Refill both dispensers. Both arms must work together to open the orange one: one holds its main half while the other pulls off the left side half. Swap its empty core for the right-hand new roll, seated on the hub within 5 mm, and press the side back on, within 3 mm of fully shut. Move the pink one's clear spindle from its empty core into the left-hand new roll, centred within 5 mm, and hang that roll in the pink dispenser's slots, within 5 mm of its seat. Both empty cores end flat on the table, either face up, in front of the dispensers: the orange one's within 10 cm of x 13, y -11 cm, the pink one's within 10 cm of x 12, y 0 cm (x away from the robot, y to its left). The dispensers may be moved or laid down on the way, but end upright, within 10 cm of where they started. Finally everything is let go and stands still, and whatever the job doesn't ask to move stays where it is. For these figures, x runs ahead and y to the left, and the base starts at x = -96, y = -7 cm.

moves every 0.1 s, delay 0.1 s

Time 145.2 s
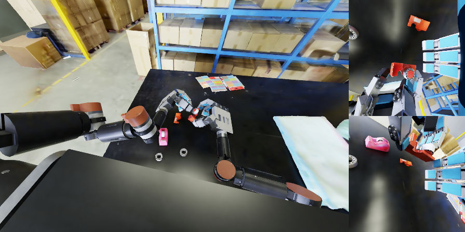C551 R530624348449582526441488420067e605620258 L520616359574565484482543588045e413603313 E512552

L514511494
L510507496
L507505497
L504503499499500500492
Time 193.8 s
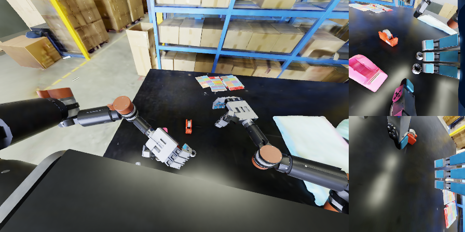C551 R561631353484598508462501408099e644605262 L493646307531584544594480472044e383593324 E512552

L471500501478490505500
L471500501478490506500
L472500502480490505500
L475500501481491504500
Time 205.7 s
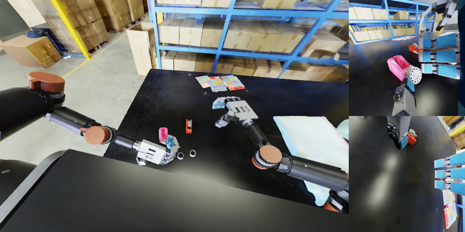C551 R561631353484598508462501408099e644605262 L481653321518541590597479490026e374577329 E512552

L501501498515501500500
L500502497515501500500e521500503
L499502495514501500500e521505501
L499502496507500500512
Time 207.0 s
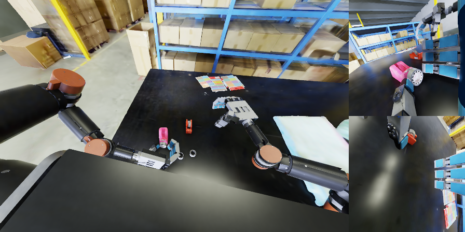C551 R561631353484598508462501408099e644605262 L481653320519517597597482484045e387574332 E512552

L499499500500500500505
hold
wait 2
L499494500494500500500
L499489499487500500500
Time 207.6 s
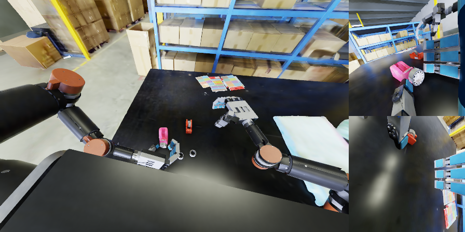C551 R562631353484598508462501408099e644605262 L480653319519522596597482485048e384573331 E512552

L500488501483500501500
L499490502479500501500
L499490504478500501500e454520485
L498491506477499501500
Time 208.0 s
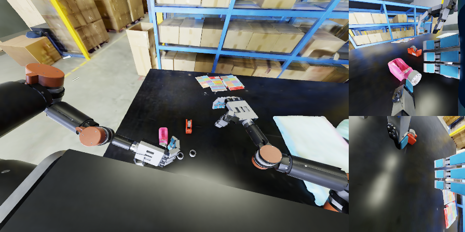C551 R561631353484598508462501408099e644605262 L480649318519547586597480489049e373572330 E512552

L501491507477498503500
L502494508477498505500
L503493508478499505500e504509499
L502493508478498505500
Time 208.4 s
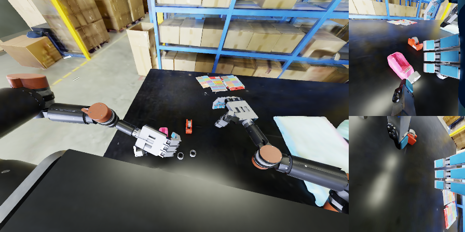C551 R561631353484598508462501408099e644605262 L480646320514576563599484497049e366578326 E512552

L501493509478498505500
L500494509477499505500
L501496506488499503500
L502498502
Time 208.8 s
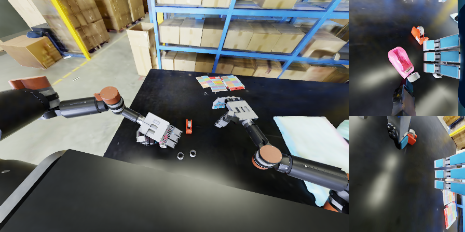C551 R562631353484598508462501408099e644605262 L480644324507593535600492504050e370581327 E512552

Le499506498
Le498506498
hold
hold
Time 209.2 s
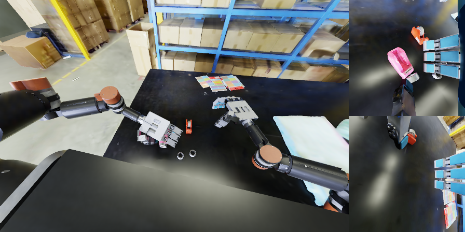C551 R561631353484598508462501408099e644605262 L480644324506594535600492504049e371582327 E512552

hold
hold
hold
hold
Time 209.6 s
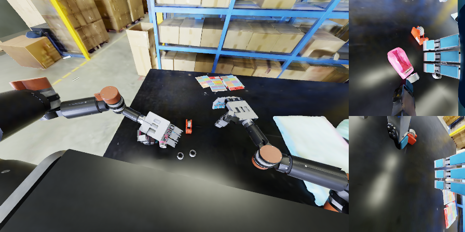C551 R561631353484598508462501408099e644605262 L480644324506594535600492504049e371582327 E512552

hold
L500509497508507500500
L501517495515515499500
L501519495510511500500
L501519497505505500500
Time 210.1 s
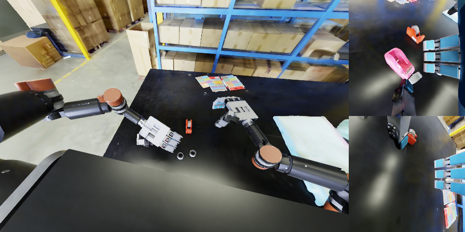C551 R562631353484598508462501408099e644605262 L481650323512587547599492489049e373585326 E512552

L500514498502502500500e503517494
L500509499e501515494
L502505499500500500493
L502501499500500500493
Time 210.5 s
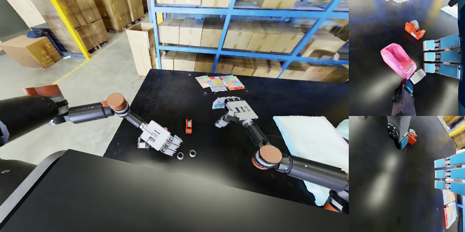C551 R561631353484598508462501408099e644605262 L481654322513587548599492487047e375589325 E512552

L502500500500500500492
L501500500500500500493
L501499500500500500492
L500500500500500500493
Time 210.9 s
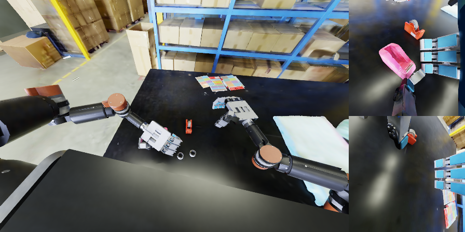C551 R561631353484598508462501408099e644605262 L481654322513587548599493487032e375589325 E512552

Le500504498
hold
hold
hold
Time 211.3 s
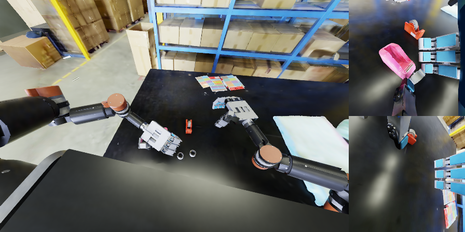C551 R561631353484598508462501408099e644605262 L481654322513587548599492487028e375590325 E512552

hold
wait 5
L500495496
L499491491
L491491489
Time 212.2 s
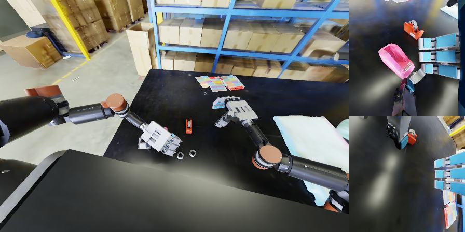C551 R561631353484598508462501408099e644605262 L481653320513587548599492487028e374589324 E512552

L484491487500498500500
L477493486500495500500
L471495485500495500500
L470499488500495500500
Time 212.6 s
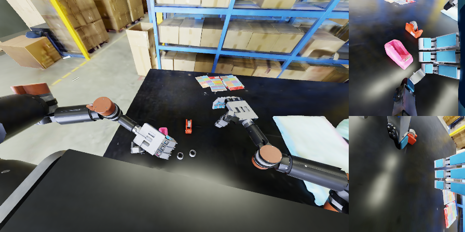C551 R561631353484598508462501408099e644605262 L473649314511587549599492491028e364585323 E512552

L471502492500495500500
L478506494500496501500
L485511497500497501500
L493511498
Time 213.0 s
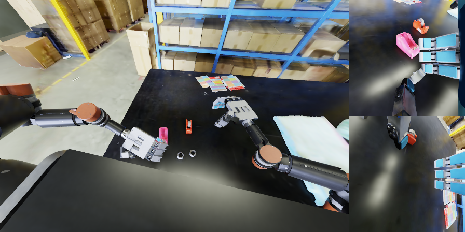C551 R561631353484598508462501407099e644605262 L463651311507587550600492498028e353583319 E512552

L499509499
L500504499500500500518e502497502
L500501499500500500518e501495503
L500500500500500500506
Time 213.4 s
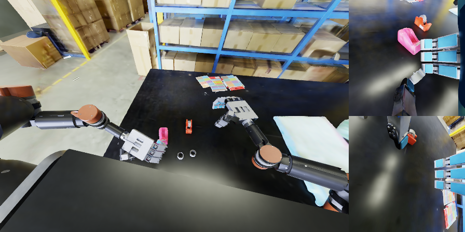C551 R561631353484598508462501408099e644605262 L462654311507587549600493499039e352584318 E512552

hold
hold
hold
L498500501500500500511
L497500501500500500511
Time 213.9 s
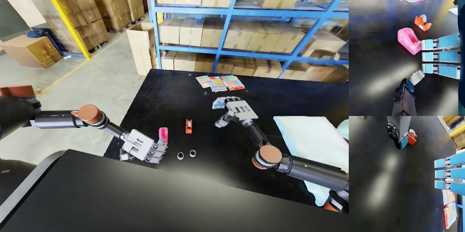C551 R561631353484598508462501408099e644605262 L462654311507587549600492499042e352583318 E512552

L499500500500500500505
hold
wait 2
L500490500
L500480500
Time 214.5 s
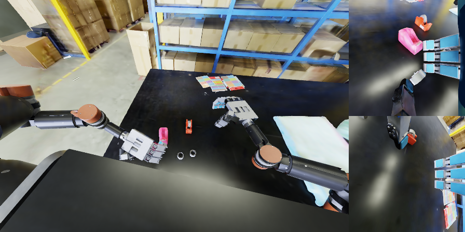C551 R561631353484598508462501408099e644605262 L461652311507587549600493499048e351583317 E512552

L494475499500504495500
L487473497500509491500
L484484497500514489500
L483495496500518488500e498508496
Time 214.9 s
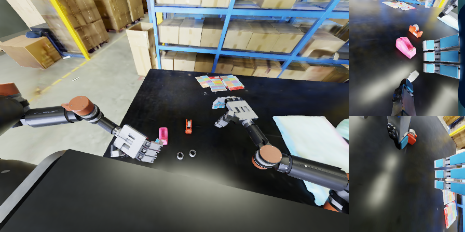C551 R561631353484598508462501407099e644605262 L457643309521585548598483487048e348581316 E512552

L488499496500520492495e513505507
L494499498502522496495
L499499500503523498500
L501499501504523499500
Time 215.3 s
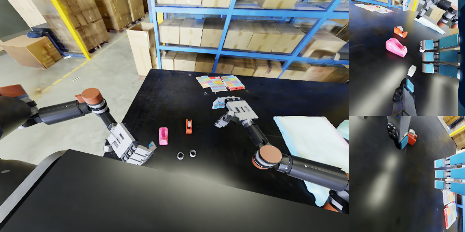C551 R561631353484598508462501408099e644605262 L452642308545581538586474456043e354584318 E512552

L503499501505523499500
L505499501506523500500
L507499500507523501494
L508500500508523501494e546505508
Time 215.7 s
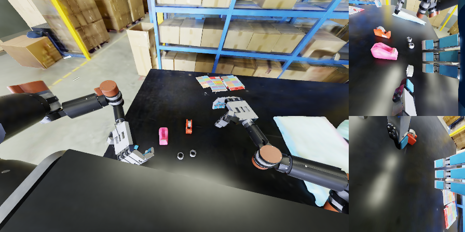C551 R562631353484598508462502408099e644605262 L453643308557578525560480423040e374585326 E512552

L508499500508523500500e545505504
L508499500508522500500
L508500501509522500496
L508500501509522500500
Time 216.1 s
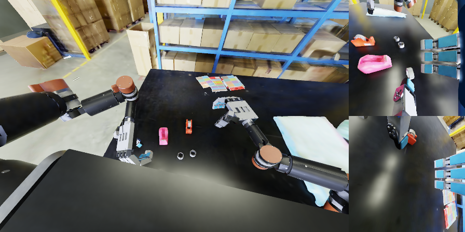C551 R562631353484598508462502408099e644605262 L456643308564576513529492405035e394584328 E512552

L508500500509522499500
L508500500509522499500
L504500500505512500500
hold
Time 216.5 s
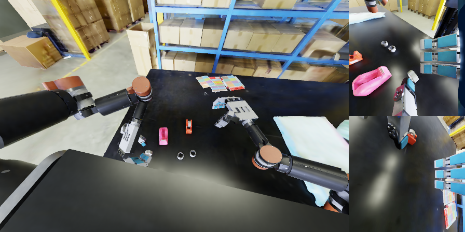C551 R562631352484598508462502408099e644605262 L458643309567575504503503400031e407582327 E512552

hold
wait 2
L499509499
L499518498500499500500
L499520498
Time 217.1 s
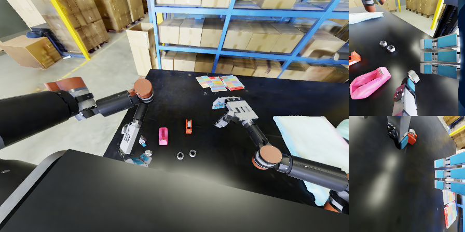C551 R562631353484598508462502408099e644605262 L458647308567574504502504400031e408583326 E512552

L499518499
L500513499
L500510499
L501506498500499500490
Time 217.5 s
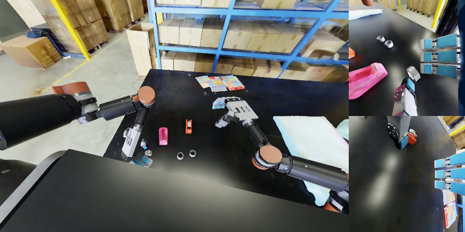C551 R562631353484598508462502408099e644605262 L458653308567574504502503400031e409586325 E512552

L502503497500499500490
L502502498500500500496
L502502498500500500494
L501501498500500500493
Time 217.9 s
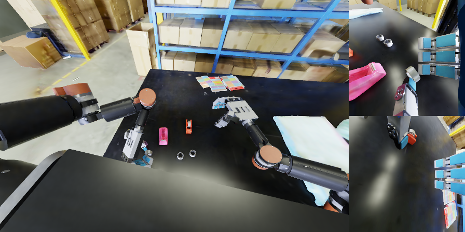C551 R562631353484598508462502408099e644605262 L459655307567574505503503400013e409587324 E512552

L500500499500500500495
hold
L500500500500500500505
hold
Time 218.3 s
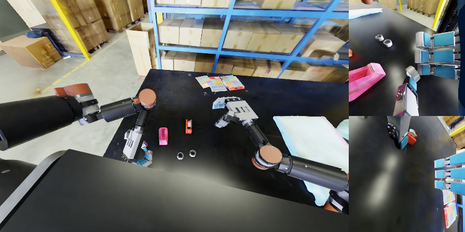C551 R562631353484598508462502408099e644605262 L459655307567574505503504400006e409587324 E512552

hold
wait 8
L500490500
L500481500
L502471504499497500500
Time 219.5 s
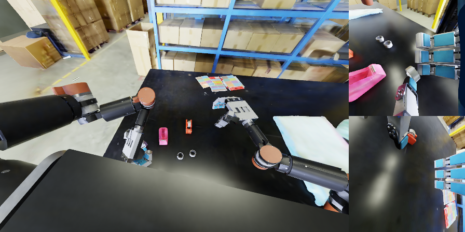C551 R562631353484598508462502408099e644605262 L459652307566575505503503400007e408586325 E512552

L504462506498493500500
L509474512496485499500
L512489517494478500500
L511496517493476501500
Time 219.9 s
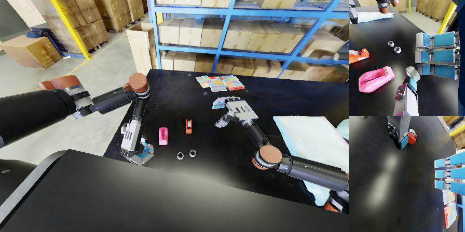C551 R562631353484598508462502408099e644605262 L463640311564576515525497403007e403582328 E512552

L511499517493476500500
L511500517493476500500
L511500517492477500500
L511500516492477500500
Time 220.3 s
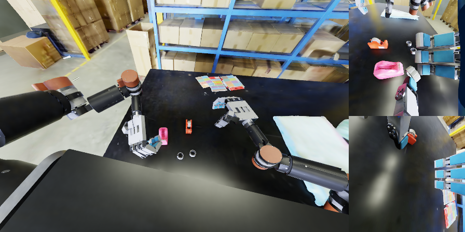C551 R562631353484598508462502408099e644605262 L468640319555578528559487420007e395585328 E512552

L511499516493476500500e476518495
L510500517493476500500e476519493
L511501516493477500500
L511500516493477501500
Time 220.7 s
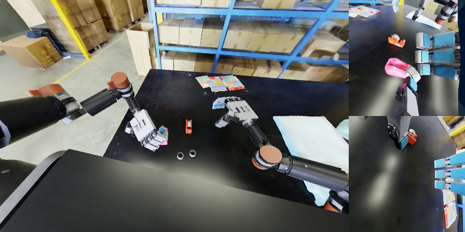C551 R562631353484598508462502408099e644605262 L473640326544582537582480446007e386590326 E512552

L511500516493477500500
L510500516493477500500
L510500516493476501500
L510501516493477501500
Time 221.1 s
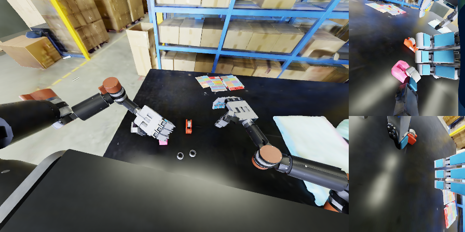C551 R562631353484598508462502408099e644605262 L478639333529586541596477482007e376593323 E512552

L510501515493477500500
L505501508496488500500
hold
hold
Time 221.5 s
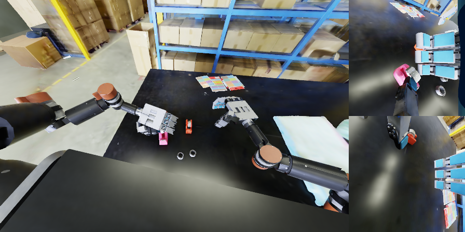C551 R561631353484598508462501408099e644605262 L481640338518590540597477508007e370595321 E512552

hold
hold
L501501501500500510500
L502504502499501520500
L503504502501502516500
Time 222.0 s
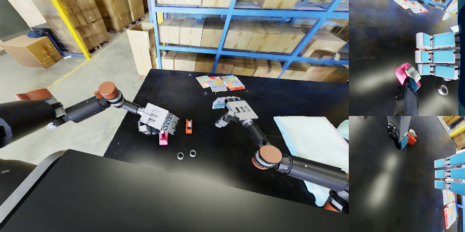C551 R561631353484598508462501408099e644605262 L481641338504592538599493508007e373591324 E512552

L502505502501501511500
L501506500500500505500
L502505500e504509497
L501506500e504512496
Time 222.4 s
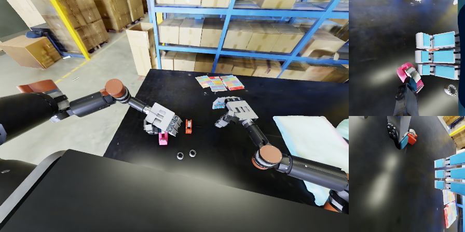C551 R561631353484598508462501408099e644605262 L482643339495592539600502507007e379586327 E512552

L502505500
L501503500
hold
hold
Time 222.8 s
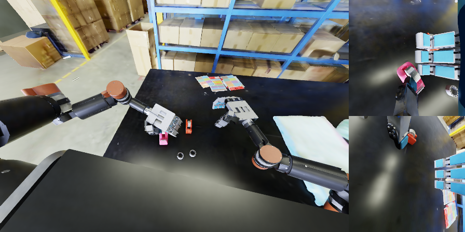C551 R561631353484598508462501408099e644605262 L482644339496592539600502507007e380589326 E512552

hold
L500501499
L500502499
L500502500
L500502500
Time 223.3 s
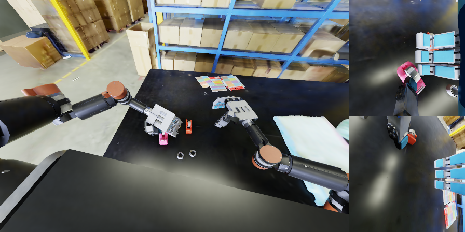C551 R561631353484598508462501408099e644605262 L482645339495592539600502507007e380589326 E512552

L500502500
L500502500
L500502500e503507497
L500502500e503508497
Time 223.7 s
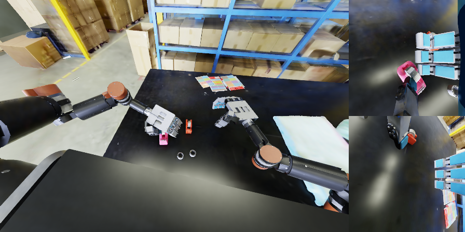C551 R561631353484598508462501408099e644605262 L482646339495592539600502507007e380590326 E512552

L501502499
hold
L500502500
L500502500
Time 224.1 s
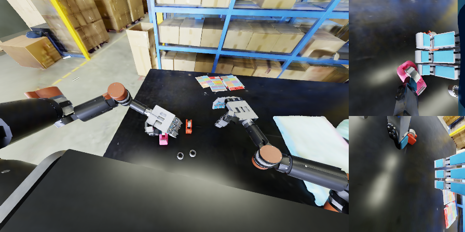C551 R561631353484598508462501408099e644605262 L482647339495592539600502507007e380592325 E512552

L500502500
L500502500
L501502500
L501502500
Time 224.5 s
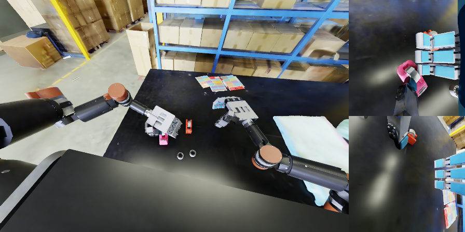C551 R561631353484598508462501408099e644605262 L482648339495592539600502507007e381592325 E512552

L500502500
L500502500
L500500500
L500500500
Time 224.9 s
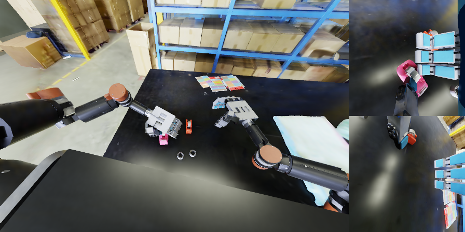C551 R561631353484598508462501408099e644605262 L483649339495592539600502507007e381593324 E512552

hold
L500499500
L500498499
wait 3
L499500500
hold
L499500500
L498501500
L498501500
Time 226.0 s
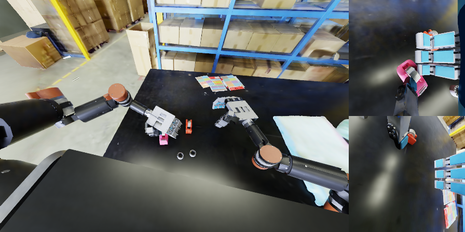C551 R562631353484598508462501408099e644605262 L482649338495592539600502507007e380593324 E512552

hold
L499501500
L498501500
hold
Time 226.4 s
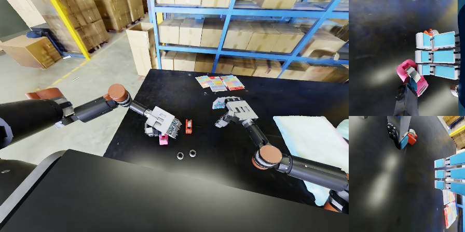C551 R562631353484598508462501408099e644605262 L481649338495592539600502507007e380593324 E512552

hold
hold
hold
hold
L500500500
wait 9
L500501500
hold
hold
hold
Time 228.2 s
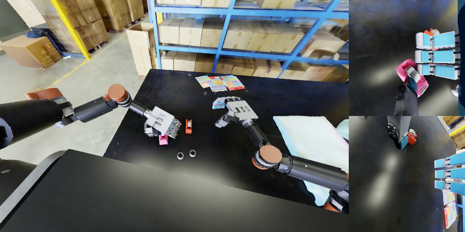C551 R561631353484598508462501408099e644605262 L481649338495592539600502507007e380593324 E512552

hold
L501501500
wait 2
L501501500
L501502500
hold
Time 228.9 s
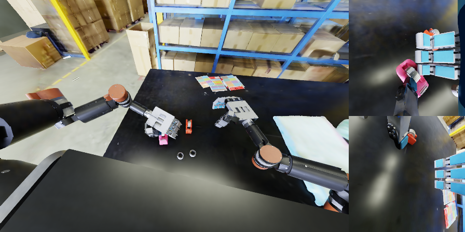C551 R562631353484598508462501408099e644605262 L482650338495592539600502507007e380593324 E512552

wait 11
L499500500
hold
L498498499500500500522
L496496498500500500522
L497497499500500500510
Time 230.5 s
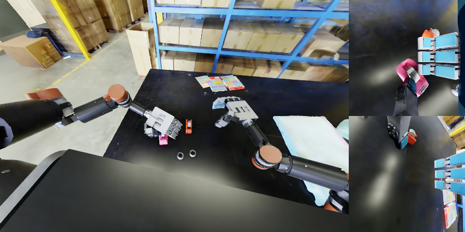C551 R562631353484598508462501408099e644605262 L481649338495592539600502507020e379593324 E512552

hold
L500493500
L500487500
L498479500
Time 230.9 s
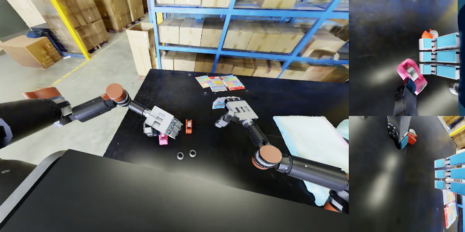C551 R562631353484598508462501408099e644605262 L481647338495592539600502507024e378591325 E512552

L496473500
L490472500
L486472500
L488479500e488495499
